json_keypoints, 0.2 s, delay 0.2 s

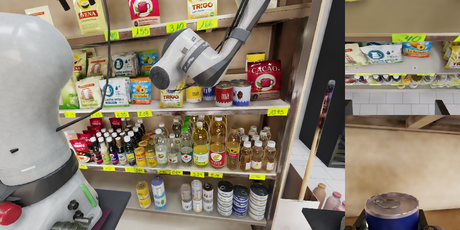R 575 29 181, 97 -25 4, -25 -97 2, 54. L 325 361 388, 46 -1 -89, 0 -100 1, 88. Camera -195 -13 242, 90 21 -38, 18 -98 -10
{"right": {"points": [459.1, 58.4, 177.0, 584.4, 64.3, 180.5, 566.0, -7.2, 181.9]}, "left": {"points": [269.5, 362.5, 494.5, 324.6, 307.3, 388.5, 324.7, 415.5, 387.4]}}

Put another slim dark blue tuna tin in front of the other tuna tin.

{"right": {"points": [394.4, 62.3, 179.5, 510.6, 27.7, 182.4, 496.3, -3.4, 182.3]}, "left": {"points": [269.5, 362.5, 494.4, 324.6, 307.2, 388.4, 324.8, 415.6, 387.4]}}
